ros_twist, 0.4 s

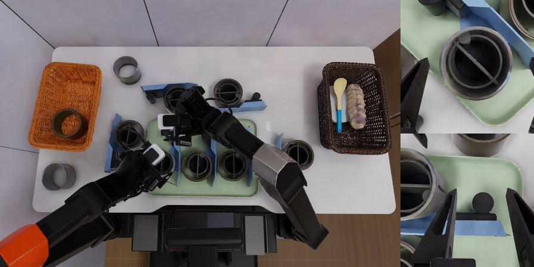R 300 114 102, -3 74 -67, 100 5 1, 43. L 206 135 104, 40 -38 -84, -70 -71 -1, 93. Camera 145 4 847, 20 1 -98, 1 -100 -1

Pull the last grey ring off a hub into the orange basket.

right_twist: {linear: {x: 0.006, y: -0.002, z: -0.028}, angular: {x: 0.00, y: 0.00, z: -0.02}}
right_gripper: {position: 0.044}
left_twist: {linear: {x: 0.000, y: 0.000, z: -0.023}, angular: {x: 0.00, y: 0.00, z: 0.00}}
left_gripper: {position: 0.093}
